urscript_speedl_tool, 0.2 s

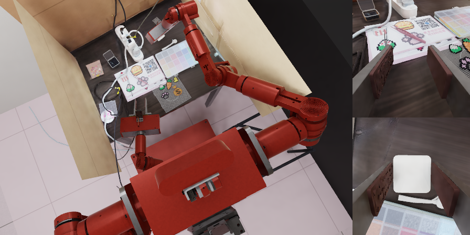R -82 1073 590, -24 93 27, 74 0 67, 41. L -160 1075 261, -8 43 90, 100 -1 10, 38. Camera 1142, 0 99 17, 100 0 0

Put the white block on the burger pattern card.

speedl(in_tool([-0.022, -0.004, 0.002, -0.05, -0.06, 0.07]), a=5) # right
rq_move(174) # right
speedl(in_tool([0.000, 0.000, 0.000, 0.00, 0.00, 0.00]), a=5) # left
rq_move(152) # left
